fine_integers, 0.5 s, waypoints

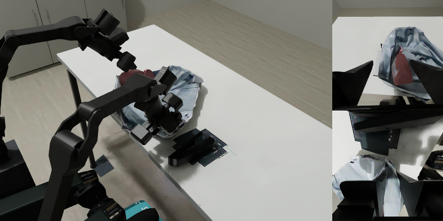R 478 -82 54, 33 16 -93, -92 -14 -36, 17. L 516 190 165, 68 7 -73, 8 -100 -2, 86. Camera 58 -688 742, 45 62 -64, 81 -59 0
47780,-8207,5442,-21276,18028,-2225,1723,51553,18983,16452,-28774,-1052,-11331,8600

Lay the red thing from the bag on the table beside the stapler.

47685,-7997,5538,-21308,18006,-2229,0,50241,16986,16303,-27892,-1560,-12813,8600
